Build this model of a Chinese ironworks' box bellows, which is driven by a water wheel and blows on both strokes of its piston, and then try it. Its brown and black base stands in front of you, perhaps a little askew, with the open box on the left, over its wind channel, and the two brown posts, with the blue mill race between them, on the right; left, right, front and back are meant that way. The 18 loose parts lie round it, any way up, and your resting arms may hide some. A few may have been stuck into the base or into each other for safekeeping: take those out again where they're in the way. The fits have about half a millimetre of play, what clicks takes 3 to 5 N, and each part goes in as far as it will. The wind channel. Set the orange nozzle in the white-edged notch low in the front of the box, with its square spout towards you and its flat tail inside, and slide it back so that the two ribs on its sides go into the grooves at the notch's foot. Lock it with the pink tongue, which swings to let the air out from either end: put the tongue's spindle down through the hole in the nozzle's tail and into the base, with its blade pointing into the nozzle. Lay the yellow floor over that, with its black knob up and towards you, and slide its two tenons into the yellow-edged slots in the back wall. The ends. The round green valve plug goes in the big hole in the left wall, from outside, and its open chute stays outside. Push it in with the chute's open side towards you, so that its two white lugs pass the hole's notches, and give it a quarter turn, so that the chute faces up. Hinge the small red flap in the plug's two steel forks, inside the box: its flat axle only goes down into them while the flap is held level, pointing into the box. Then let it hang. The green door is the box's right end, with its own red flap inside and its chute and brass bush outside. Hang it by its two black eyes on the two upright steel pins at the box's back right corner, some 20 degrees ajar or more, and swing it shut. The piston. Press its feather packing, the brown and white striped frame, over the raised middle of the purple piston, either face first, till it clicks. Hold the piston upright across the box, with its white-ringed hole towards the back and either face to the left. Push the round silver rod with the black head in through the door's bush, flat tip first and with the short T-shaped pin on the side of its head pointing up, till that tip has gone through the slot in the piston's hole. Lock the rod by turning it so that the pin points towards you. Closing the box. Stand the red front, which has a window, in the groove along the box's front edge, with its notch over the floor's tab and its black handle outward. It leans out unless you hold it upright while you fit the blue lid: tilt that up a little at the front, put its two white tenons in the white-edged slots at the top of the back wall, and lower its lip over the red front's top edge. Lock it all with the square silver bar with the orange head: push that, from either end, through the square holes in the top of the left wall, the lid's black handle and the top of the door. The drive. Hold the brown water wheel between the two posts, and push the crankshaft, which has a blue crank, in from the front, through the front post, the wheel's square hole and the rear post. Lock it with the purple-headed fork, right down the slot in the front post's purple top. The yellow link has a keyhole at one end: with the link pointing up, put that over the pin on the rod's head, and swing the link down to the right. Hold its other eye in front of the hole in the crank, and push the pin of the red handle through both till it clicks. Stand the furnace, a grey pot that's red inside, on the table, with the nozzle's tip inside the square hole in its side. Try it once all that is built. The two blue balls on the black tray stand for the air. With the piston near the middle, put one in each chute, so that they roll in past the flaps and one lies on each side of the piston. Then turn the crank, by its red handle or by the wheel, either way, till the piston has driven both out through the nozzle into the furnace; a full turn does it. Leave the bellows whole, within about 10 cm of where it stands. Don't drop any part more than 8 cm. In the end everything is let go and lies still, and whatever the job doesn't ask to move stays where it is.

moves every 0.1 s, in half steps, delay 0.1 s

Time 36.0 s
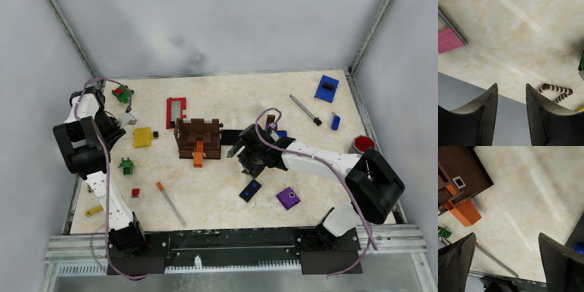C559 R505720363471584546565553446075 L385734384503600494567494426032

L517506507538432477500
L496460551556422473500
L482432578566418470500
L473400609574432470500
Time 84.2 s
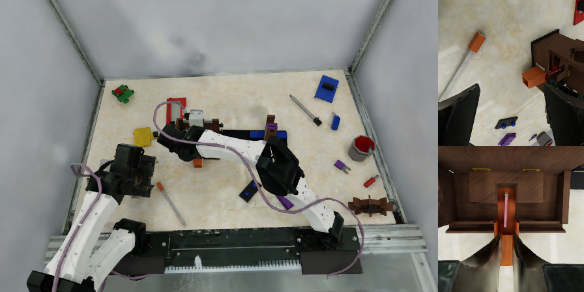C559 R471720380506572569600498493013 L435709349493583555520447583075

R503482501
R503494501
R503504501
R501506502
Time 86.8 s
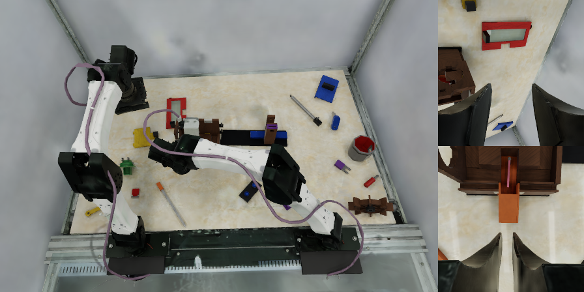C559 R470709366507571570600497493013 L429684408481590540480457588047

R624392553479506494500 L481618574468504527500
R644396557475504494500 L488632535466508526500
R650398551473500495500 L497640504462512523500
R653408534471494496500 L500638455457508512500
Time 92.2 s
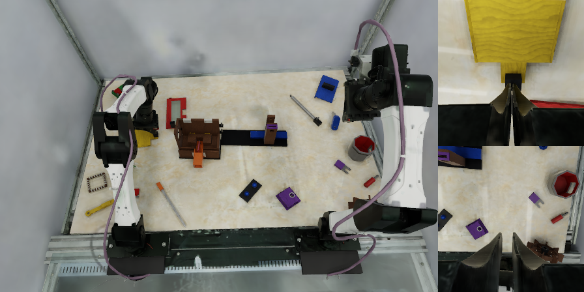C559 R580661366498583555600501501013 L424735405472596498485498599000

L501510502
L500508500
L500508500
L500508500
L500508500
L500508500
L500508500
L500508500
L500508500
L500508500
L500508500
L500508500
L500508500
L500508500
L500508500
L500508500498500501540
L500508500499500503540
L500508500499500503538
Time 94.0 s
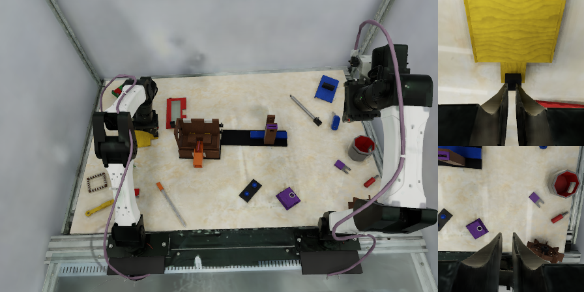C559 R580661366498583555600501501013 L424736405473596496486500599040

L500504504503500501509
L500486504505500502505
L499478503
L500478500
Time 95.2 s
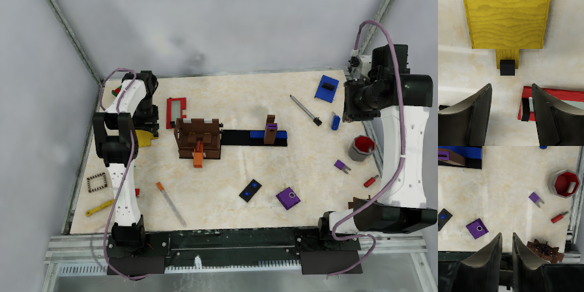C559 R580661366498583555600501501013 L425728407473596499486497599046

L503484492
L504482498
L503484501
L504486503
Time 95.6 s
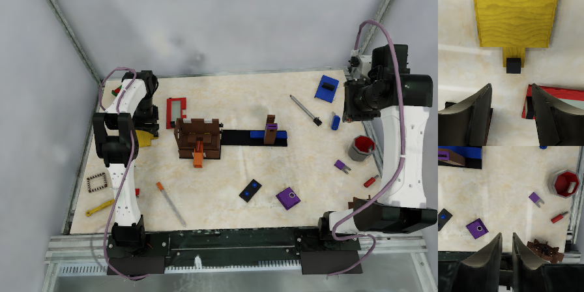C559 R580661366498583555600501501013 L426727406473596497485499599046

L503492501
hold
hold
hold
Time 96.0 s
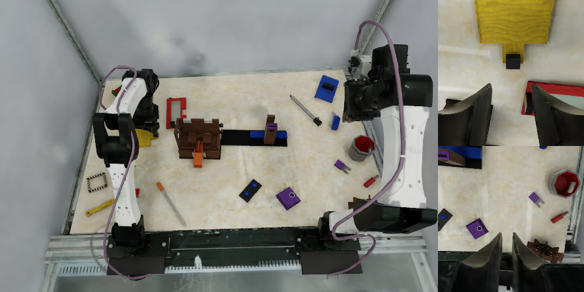C559 R580661366498583555600501501013 L426726406472596497485499599046

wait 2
L496514502
L495528503
L495528503
L493538499
L490542498
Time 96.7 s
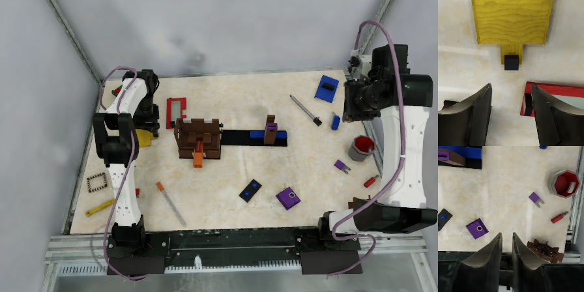C559 R580661366498583555600501501013 L426727406472596498485498599046

L490544498
L491536500
L492534502
L490536498
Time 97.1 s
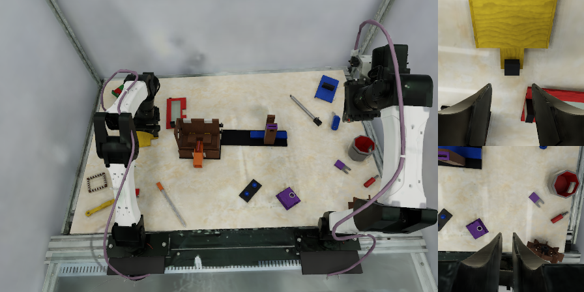C559 R580661366498583555600501501013 L426730406472596499485497599046

L489534496
L488534495
L488532497
L488534495
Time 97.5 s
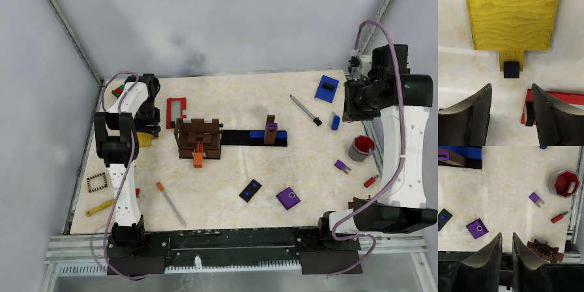C559 R580661366498583555600501501013 L426732406472596499485497599046

L487532495
L488530493
L488530493
L487530491495502498460
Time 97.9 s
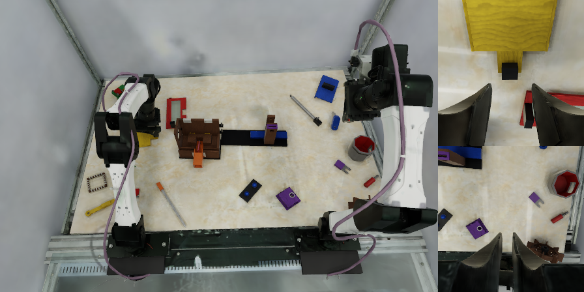C559 R580661366498583555600501501013 L426733407472596499485496599046

L488528493495502498460
L488526493495502498467
L488526493
L489524492
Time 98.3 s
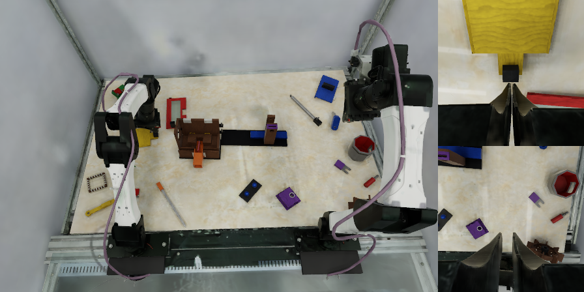C559 R580661366498583555600501501013 L425734406472596499486497599000

L495520494
L501514497
L504510500
L504510500
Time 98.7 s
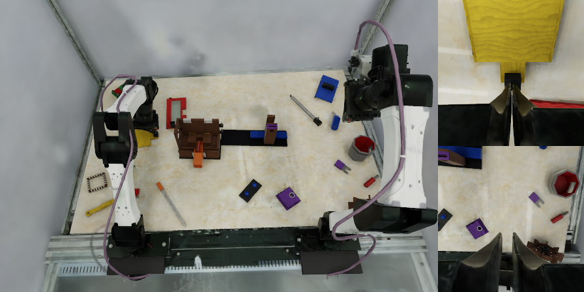C559 R580661366498583555600501501013 L424735406472596498486498599000

L504510498
L504510498
L504510498
L504510498
L504510498
L504508498
L504508498
L504508498
L504508498
L504508498
L504508498
L502508499
L502508499
L502508499
L502508499
L502508499498500501540
L502508499498500501540
L502508499498500501538
L499510476489500501509
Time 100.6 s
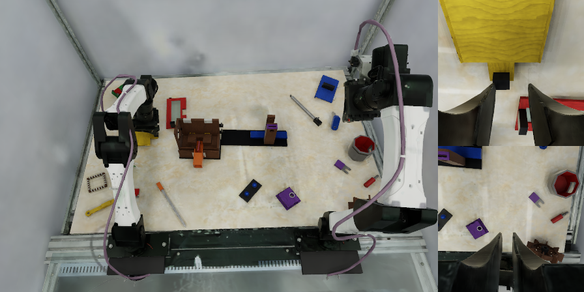C559 R580661366498583555600501501013 L424734409474596503486493599041

L498510474487500502505
L497510470486500503500
L498510470486500503500
L497510470486500503500
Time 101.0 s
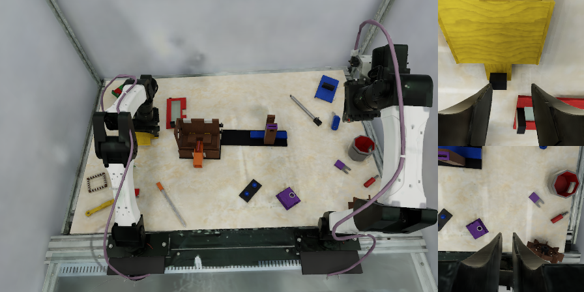C559 R580661366498583555600501501013 L424734410474596504486492599045

L504488471486500503500
L510468471486500503500
L515448471487500502500
L514430473490498503500
L514426488
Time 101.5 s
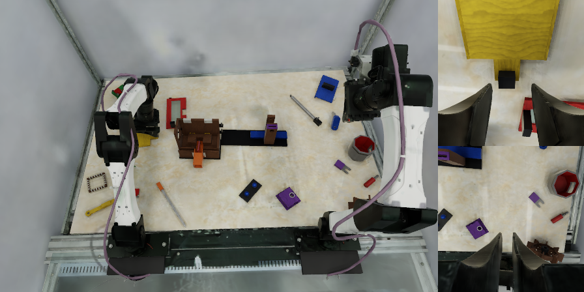C559 R580661366498583555600501501013 L425735406474597496486501599045

L510428502506500504500
L504446500506500504500
L502452499506498504500
L501452502508498503500
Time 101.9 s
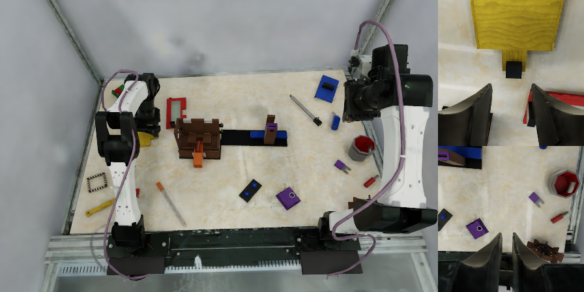C559 R580661366498583555600501501013 L426732405474596495486502599045

L502452504508498503500
L501454506508500503500
L500458509510500502500
L499464507508500503500
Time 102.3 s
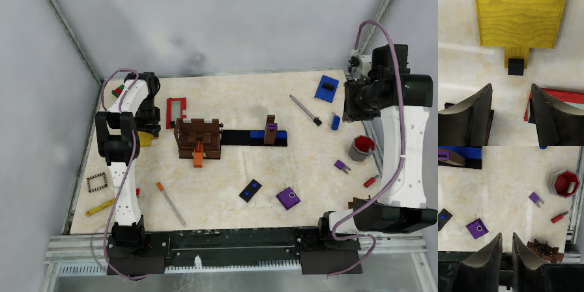C559 R580661366498583555600501501013 L427729406474596495486502599045

L495474504508500503500
L495482504
L495494503
L496504502
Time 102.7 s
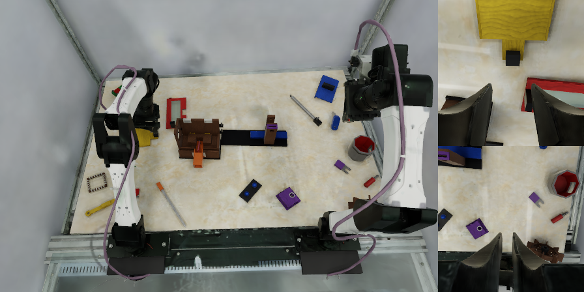C559 R580661366498583555600501501013 L427725406474596498485498599045

L496510500
L498510501
L500510500
L500510500
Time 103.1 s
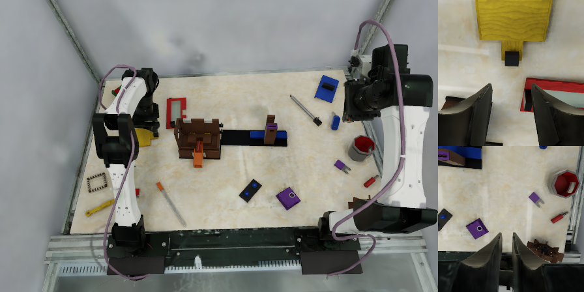C559 R580661366498583555600501501013 L426725406473596498485498599045

L500510500
L500508500
L500506500
L500504500
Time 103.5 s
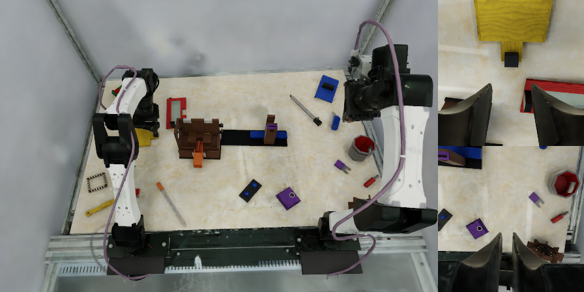C559 R580661366498583555600501501013 L426725406473596499485497599045

L501504497
L501504497
L496518497497502499500
L493530499
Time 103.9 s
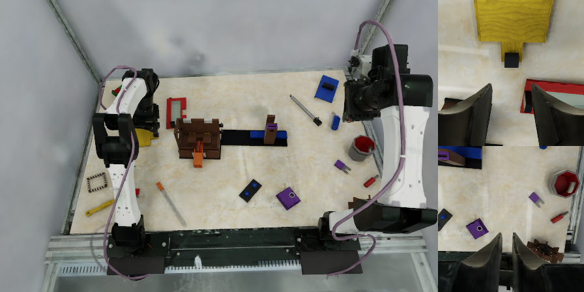C559 R580661366498583555600501501013 L426726406473596498485498599045

L493528499
L492528502500504500500
L491528504
L488530503
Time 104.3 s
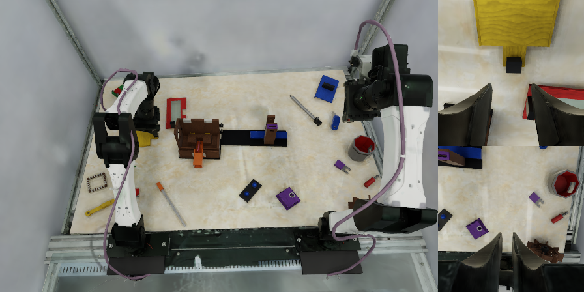C559 R580661366498583555600501501013 L426730405473596498486498599045

L489520505
L490516507
L487518506
L487520502
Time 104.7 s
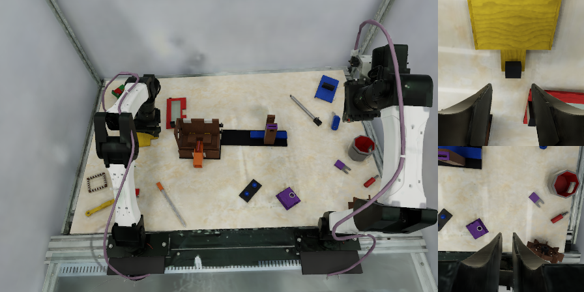C559 R580661366498583555600501501013 L426732406473596499488497599045

L487520500
L485520501
L484520499
L484518499
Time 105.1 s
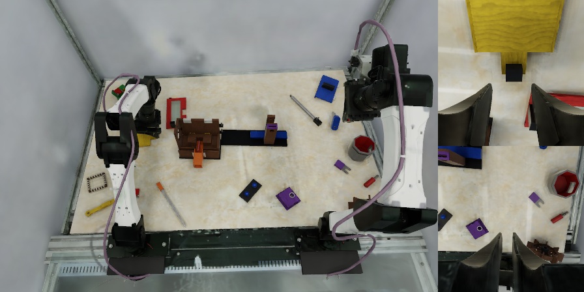C559 R580661366498583555600501501013 L426734406473596499488497599045

L484516499
L484514499
L484512499496500502460
L486512498496500500460
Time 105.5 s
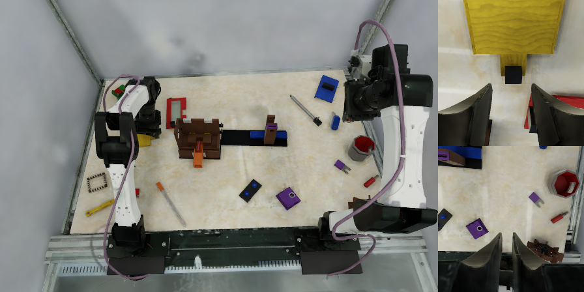C559 R580661366498583555600501501013 L426734406473596500488497599033

L486512498496500500468
L486512498
L491512500
L497510499
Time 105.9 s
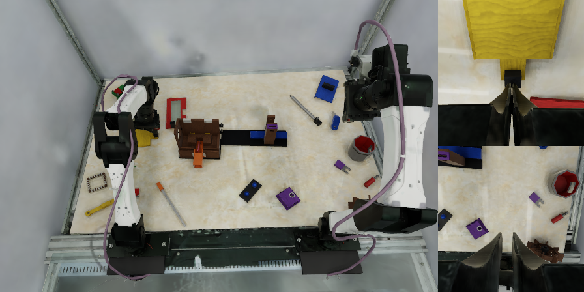C559 R580661366498583555600501501013 L425735406473596499488497599000

L497510499
L498510501
L498508501
L498508501
L499508498
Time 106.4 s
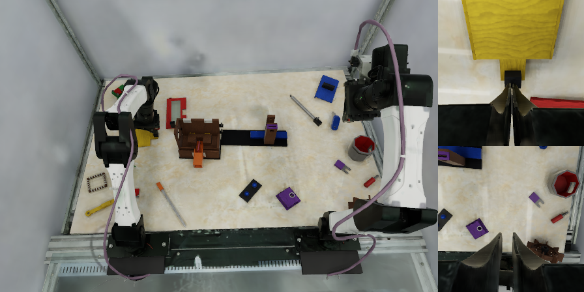C559 R580661366498583555600501501013 L425735406473596499489498599000

L499508498
L497508499
L497508499
L499508498
L497508499
L497508499
L499508498
L499508498
L497508499
L497508499498498501540
L497508499498498501540
L498508501500498500538
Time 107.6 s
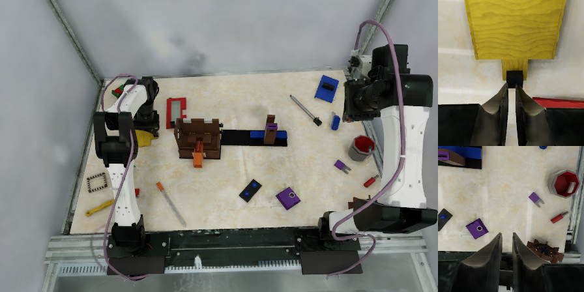C559 R580661366498583555600501501013 L424734404473596496490502599037

L500510513507496501509
L501510515507496501505
L502506513507496501500
L504490505
